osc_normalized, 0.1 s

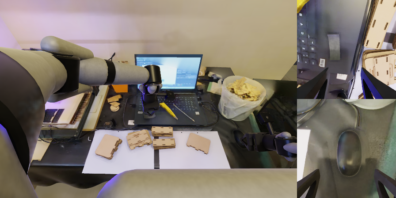R 378 -383 74, 56 6 -82, 8 -100 -2, 77. L 508 55 115, 6 -1 -100, -99 -15 -6, 44. Base. Camera 63 60 654, 70 0 -72, 0 -100 0

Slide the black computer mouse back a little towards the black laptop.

[-0.022, -0.009, 0.041, -0.003, -0.003, -0.003, -0.74, 0.000, 0.000, 0.000, 0.000, 0.000, 0.000, 0.01, 0.000, 0.000, 0.000]
